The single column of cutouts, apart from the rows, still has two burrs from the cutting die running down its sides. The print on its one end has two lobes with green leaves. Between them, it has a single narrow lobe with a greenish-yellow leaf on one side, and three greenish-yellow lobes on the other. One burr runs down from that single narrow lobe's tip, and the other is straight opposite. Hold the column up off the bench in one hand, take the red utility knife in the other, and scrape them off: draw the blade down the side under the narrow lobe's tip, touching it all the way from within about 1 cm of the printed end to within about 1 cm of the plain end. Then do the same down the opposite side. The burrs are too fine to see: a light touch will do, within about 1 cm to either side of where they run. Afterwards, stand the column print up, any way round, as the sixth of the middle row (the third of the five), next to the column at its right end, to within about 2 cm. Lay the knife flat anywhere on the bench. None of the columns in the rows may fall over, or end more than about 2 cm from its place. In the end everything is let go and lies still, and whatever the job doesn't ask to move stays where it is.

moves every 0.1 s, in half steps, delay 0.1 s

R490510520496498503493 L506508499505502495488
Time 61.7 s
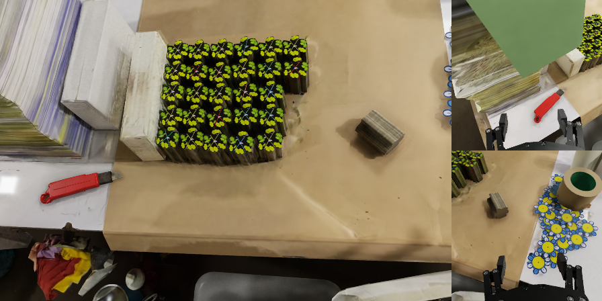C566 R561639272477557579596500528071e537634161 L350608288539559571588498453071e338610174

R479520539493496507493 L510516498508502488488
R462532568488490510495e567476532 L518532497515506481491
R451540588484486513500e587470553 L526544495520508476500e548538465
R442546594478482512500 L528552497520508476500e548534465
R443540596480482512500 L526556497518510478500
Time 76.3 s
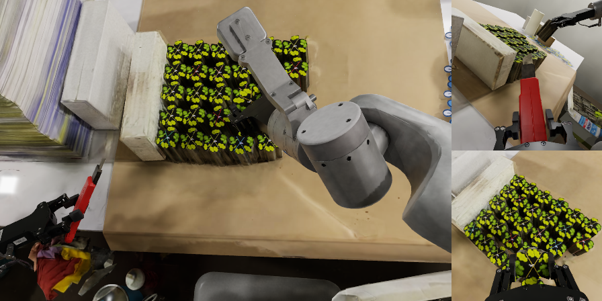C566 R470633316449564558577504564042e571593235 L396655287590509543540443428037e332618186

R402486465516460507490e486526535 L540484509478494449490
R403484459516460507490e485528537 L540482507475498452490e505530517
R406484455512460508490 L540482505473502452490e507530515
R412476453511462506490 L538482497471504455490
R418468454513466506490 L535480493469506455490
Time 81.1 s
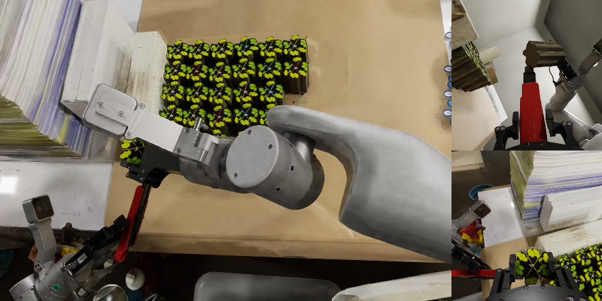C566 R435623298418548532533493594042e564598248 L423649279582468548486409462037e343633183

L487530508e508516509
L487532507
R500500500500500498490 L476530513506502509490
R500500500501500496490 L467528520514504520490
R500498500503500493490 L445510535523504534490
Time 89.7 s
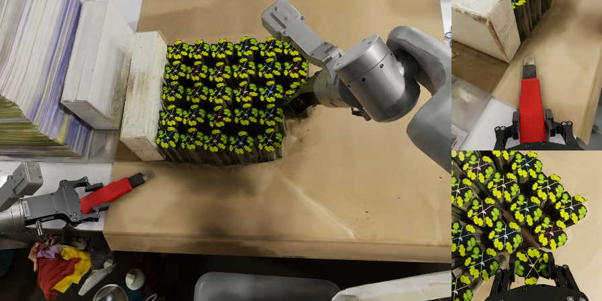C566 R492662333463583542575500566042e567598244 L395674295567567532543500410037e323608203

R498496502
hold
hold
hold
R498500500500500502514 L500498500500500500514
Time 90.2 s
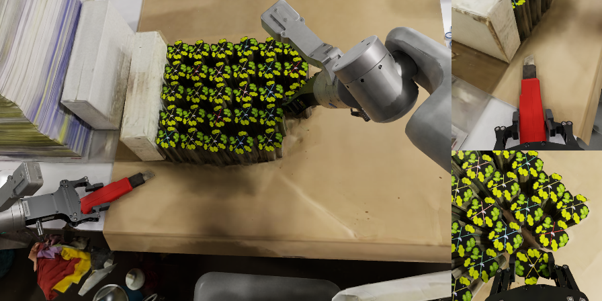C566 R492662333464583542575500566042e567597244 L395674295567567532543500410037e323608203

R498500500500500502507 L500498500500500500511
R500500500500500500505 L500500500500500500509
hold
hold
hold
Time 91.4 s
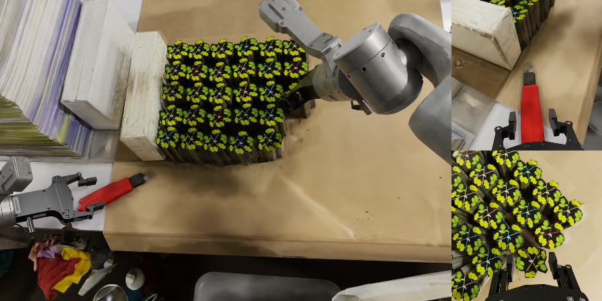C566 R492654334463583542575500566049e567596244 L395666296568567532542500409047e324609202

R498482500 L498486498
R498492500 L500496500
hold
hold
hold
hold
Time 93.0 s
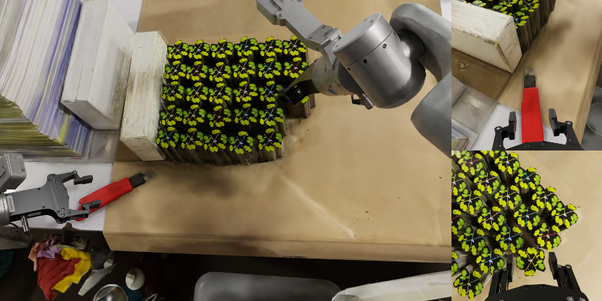C566 R492652334463583542575500566048e567595244 L395665296567567532543500410047e324609201

hold
hold
hold
hold
hold
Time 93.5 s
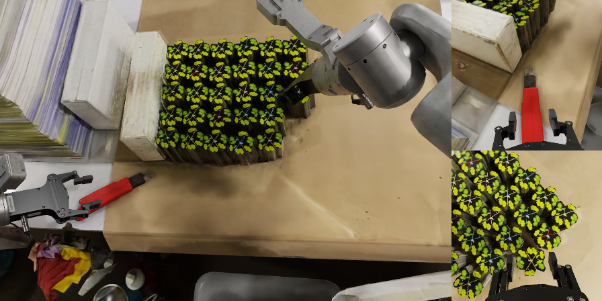C566 R492652334463583542575500566049e567595244 L395665296567567532543500410047e324609201

done
